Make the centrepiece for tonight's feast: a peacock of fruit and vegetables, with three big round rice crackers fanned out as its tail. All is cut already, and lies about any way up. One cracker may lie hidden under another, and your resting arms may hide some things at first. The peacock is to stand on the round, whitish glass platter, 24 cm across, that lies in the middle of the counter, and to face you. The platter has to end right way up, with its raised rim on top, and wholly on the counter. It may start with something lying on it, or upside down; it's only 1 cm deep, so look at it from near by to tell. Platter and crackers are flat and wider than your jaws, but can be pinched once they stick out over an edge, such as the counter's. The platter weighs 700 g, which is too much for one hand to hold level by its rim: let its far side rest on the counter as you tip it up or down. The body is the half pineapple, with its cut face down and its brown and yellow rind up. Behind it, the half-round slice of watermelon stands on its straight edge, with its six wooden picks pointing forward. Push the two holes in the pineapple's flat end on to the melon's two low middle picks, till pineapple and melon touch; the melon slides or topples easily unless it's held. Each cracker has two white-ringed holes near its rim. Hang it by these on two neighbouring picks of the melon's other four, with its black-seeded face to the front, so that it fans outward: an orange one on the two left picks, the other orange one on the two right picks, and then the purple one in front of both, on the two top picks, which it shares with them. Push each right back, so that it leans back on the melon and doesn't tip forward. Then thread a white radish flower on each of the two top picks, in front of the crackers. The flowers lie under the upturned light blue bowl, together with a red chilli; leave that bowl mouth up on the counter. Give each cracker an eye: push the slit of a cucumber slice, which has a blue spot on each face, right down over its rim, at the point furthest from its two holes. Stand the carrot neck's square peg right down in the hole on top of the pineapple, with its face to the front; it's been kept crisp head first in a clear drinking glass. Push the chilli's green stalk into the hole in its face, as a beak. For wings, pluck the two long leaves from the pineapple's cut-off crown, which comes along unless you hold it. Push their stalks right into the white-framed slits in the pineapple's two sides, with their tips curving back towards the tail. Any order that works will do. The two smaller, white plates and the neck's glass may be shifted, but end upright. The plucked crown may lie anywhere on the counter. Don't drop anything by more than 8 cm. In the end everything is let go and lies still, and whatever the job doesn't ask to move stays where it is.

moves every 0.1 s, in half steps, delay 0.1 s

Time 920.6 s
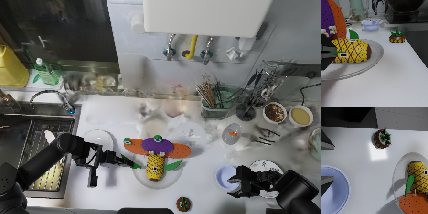C563 R584790302443582501518511598043e629698230 L479797329590544493456590504003e387735282

R558500522496512476500 L532526510501500496498
R545496521497510482500 L530524502
R546496519497510482500e500490508 L512514497
R560500523496512476500e499492513 L501506498
R548502518497510480500 L501506498
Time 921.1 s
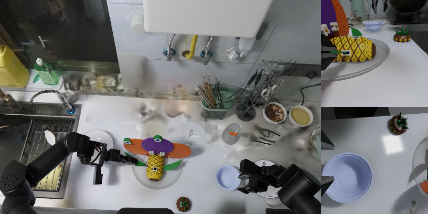C563 R597790306460592503529510595043e629697231 L484800332591541493459591504003e392738285

R544508517497510482500 L501506498
R557514520496512476500 L501506498
R544510517497510482500 L501506496
R542514518498510484500 L501506496
R552520517497512480500 L501504496
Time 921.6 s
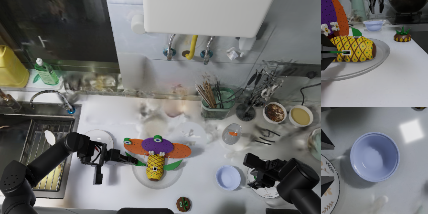C563 R611792311478598503539506592043e629699234 L484800332591541493459591504003e392738285

R544520517495510483500 L501504496
R522510511497504490500 L501504496
R517510508498504492500 L501504496
R525512508497506490500 L501504496
R521512509498506492500 L501504496
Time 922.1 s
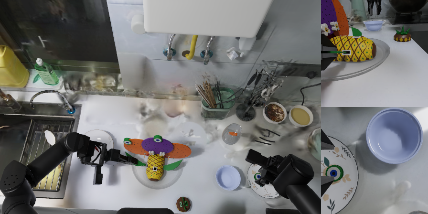C563 R620796314492600501546503589043e629703238 L484800332591541493459591504003e392738285

R516508506498504494500 L501504498
R514508505498504494500
R511508503
R507506504499502498500
R509506504499502496500
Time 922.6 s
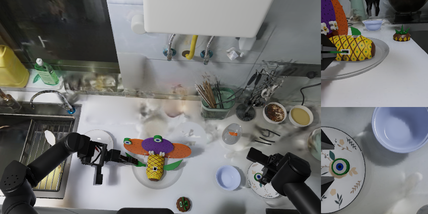C563 R624798315497600501549501587043e629706240 L484801331591542493459591504003e392738285

R509506504499502496500
R509506504499502496500
R506504500
hold
hold
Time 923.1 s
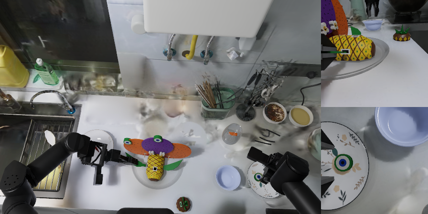C563 R626799316500600500550500586043e629707241 L484801331591542493459591504003e392739285

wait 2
L502500499
L504500501
L506500500
L506500500
L508502500
L510502499
L510502499
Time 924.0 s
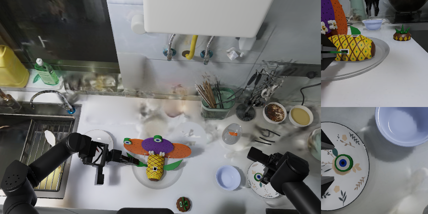C563 R626799316500600500551500586043e629707241 L485802331591542493458591504003e393739286

L508502500
L506502500
hold
hold
hold
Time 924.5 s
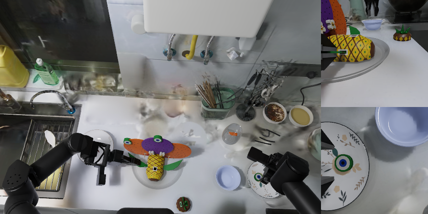C563 R626799316500600500551500586043e629707241 L487802331591542493459591504003e394740286

hold
L504502499
L510504499
L512506499
L512506497
L510506497
L510506499
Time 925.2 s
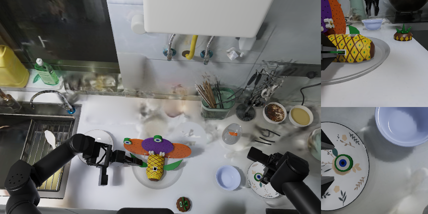C563 R626799316500600500551500586043e629707241 L489803331591541493459591504003e395741287

L508504498
hold
hold
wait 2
L500502500500500500526
L500502500500500500526
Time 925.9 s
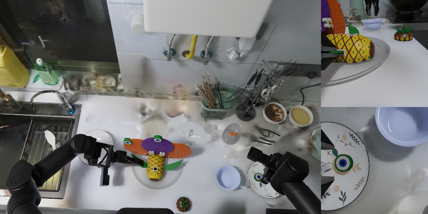C563 R626799316500600500551500586043e629707241 L490804331591542493459591504006e395741287

L500500500500500500519
L501498502500500500505
hold
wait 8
R499518502 L478490502
R497534503 L460484505
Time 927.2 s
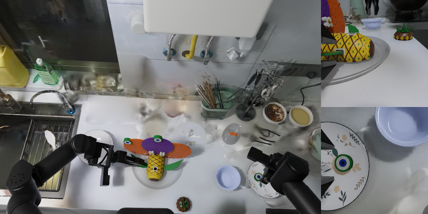C563 R626799316500600500551500586043e629708241 L490803331591542493459591504027e395741287

R496538499499500502500 L455484508
R499524498 L474490505
R501516498 L478492504
R501516498 L478492502
R501518498 L476492504
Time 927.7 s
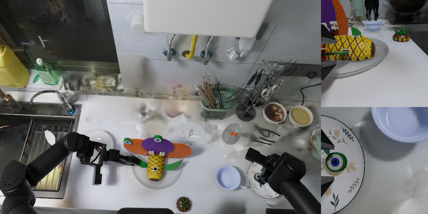C563 R626805317499600500551500586043e629711243 L482800331591541493459591504027e392738285

R501516498 L481492505
R499512498 L483494505
R501510498 L485496504
R501510498 L486496504
R501510498 L486496504
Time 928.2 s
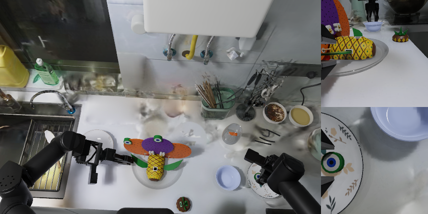C563 R626808317499600500551501586043e628712243 L479799332591541493459591504027e390736285

R499510498 L485496504
R501508498 L488498503
R501504498 L495500503
hold
hold
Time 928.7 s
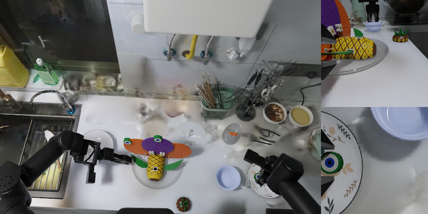C563 R626810316499600500551501586043e628713244 L477798332591541493459591504027e389736284

hold
hold
R501502498
R501504498
R501502498500500500460
R502500499500500500460
R502500499500500500465
R502500499500500500465
R502500499500500500465
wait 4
R498454499501498498490
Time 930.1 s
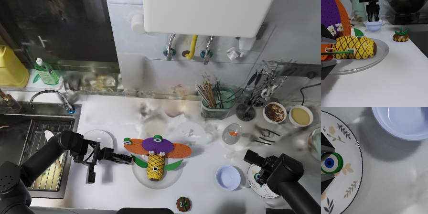C563 R626810316499600500550500586035e628712243 L477798332591542493459591504027e389736284

R492408502503496495490
R470414520516488490490
R450446528526482483490
R437470519526478481490
R439474519526478481490
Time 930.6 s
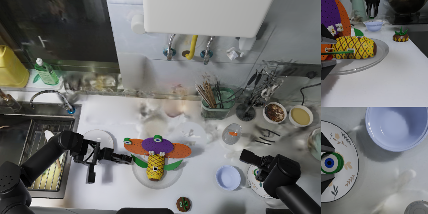C563 R620795319509599512542485590035e629706239 L477798332591542493459591504027e389736284

R438478517524478481490
R438482515524478481490
R434484516524478483490
R433484514522478484490
R434484516522478482490
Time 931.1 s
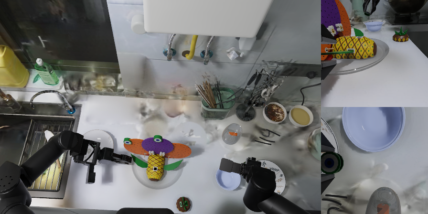C563 R606789325523589539519457588035e629708240 L477798332591542493459591504027e389736284

R433486514522478484490
R432490510522480484490
R436488509522480482490
R434494508521478484490
R439490510521480484490
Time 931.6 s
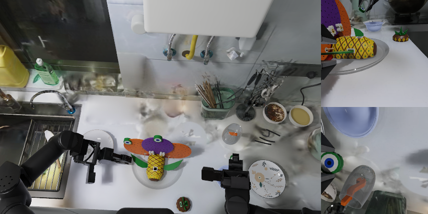C563 R590782330528572563492436576035e627721245 L477798332591542493459591504027e389736284

R442488514522480482490e479562514
R440488516522480482490e477560508
R443492513522482482490
R444488515524482481490
R444490515522480482490
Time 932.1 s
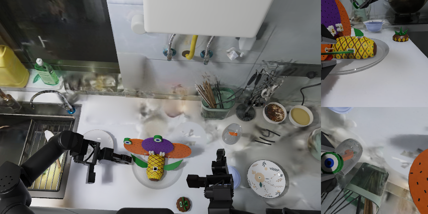C563 R575777335526550583467424556035e622734248 L477798332591542493459591504027e389736284

R443486518522480482490
R443482518523480479490
R443484518523480479490
R446488517522482484490
R454492514517486487490e482530501
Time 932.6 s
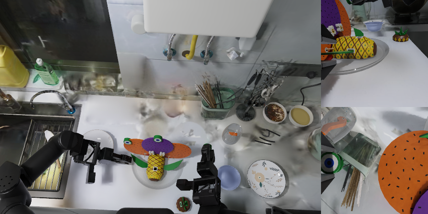C563 R560772340516526595444423530035e617742251 L477798332591542493459591504027e389736284

R461494510513490488490e485524498
R481494507509494494490
R485504504
R484508502
R482510501502500499490
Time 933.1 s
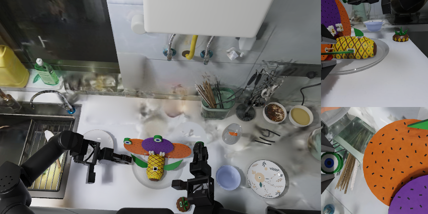C563 R553771342510516598437425519035e614747252 L477798332591542493459591504027e389736284

R485510500
R486510502
R486508502502498499490
R488506501
R489506499
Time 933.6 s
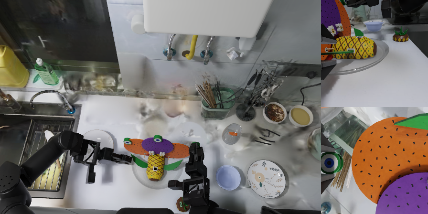C563 R549773342510515598436425518035e611750253 L477798332591542493459591504027e389736284

R494502500
hold
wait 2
R494504500498498501490
R492508500497496503490
R489508499
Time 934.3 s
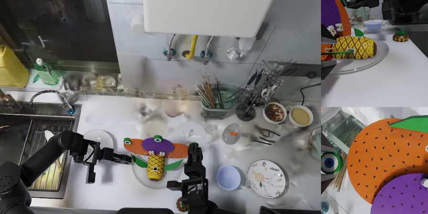C563 R548775342509516598436425518035e610751253 L477798332591542493459591504027e389736284

R489506499497496503490
R492506500
R494500500
R494500502
R494502502
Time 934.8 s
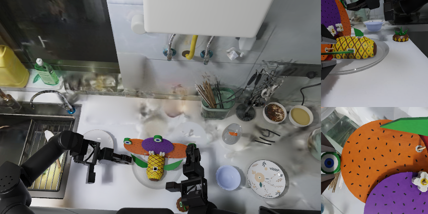C563 R546777341506518598437424518035e610751253 L477798332591542493459591504027e389736284

hold
hold
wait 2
R493504498
R487508497
R487512497
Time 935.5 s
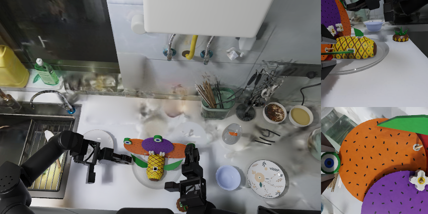C563 R544777342506518598437424518035e609752253 L477798332591542493459591504027e389736284

R489512499
R489512499
R487512497
R489510497
R495506497
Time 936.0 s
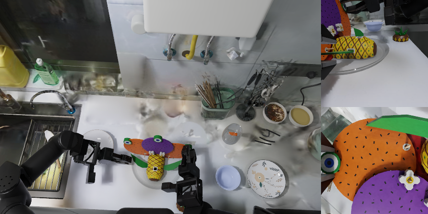C563 R542779341506517598437424518035e606755254 L477798332591542493459591504027e389736284

hold
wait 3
R499502498499500498514
R500502500499500498508
R500502500500500500506
hold
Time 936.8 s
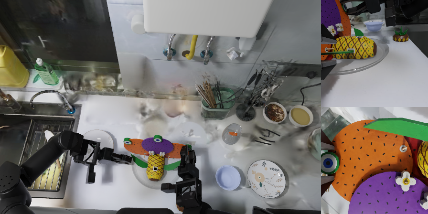C563 R541780341506518598437425518042e606755253 L477798332591542493459591504027e389736284

hold
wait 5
R510488475495498497500
R519478449490496494500
R516484458493496496500
R529482494488494493500
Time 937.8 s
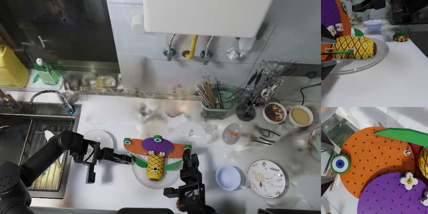C563 R543777335505521598435426519042e611750251 L477798332591542493459591504027e389736284

R550478517480490489500
R554464525487490489500
R554466523485490490493
R559470526480490487493
R553466527489492489495
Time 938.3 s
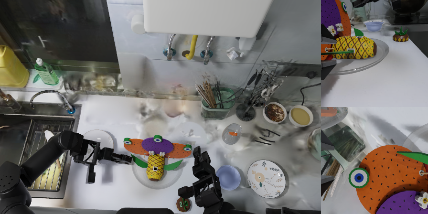C563 R554775338500537593428435525041e622734249 L477798332591542493458591504027e389736284

R553472529489492489500
R562484529480490487500
R553476527487492489500
R555478529489492489494
R562490531482488486494
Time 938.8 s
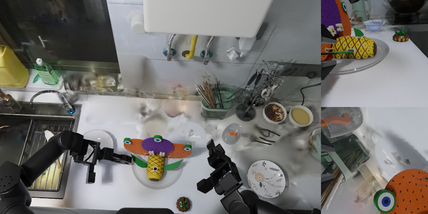C563 R568772344496554584419449529036e628713243 L477798332591542493458591504027e389736284

R558484530488492487500
R556484530486492487500
R559494527477488485500
R551484528489494489500
R540486524491496490500
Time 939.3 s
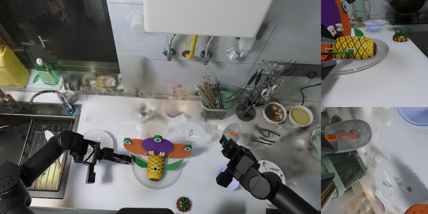C563 R582772350495568573411464528031e629707241 L477798332591542493458591504027e389736284

R536498517483492490500
R540490524485492490500
R524488518494496493500
R518490514492496494500
R519498507488492493500
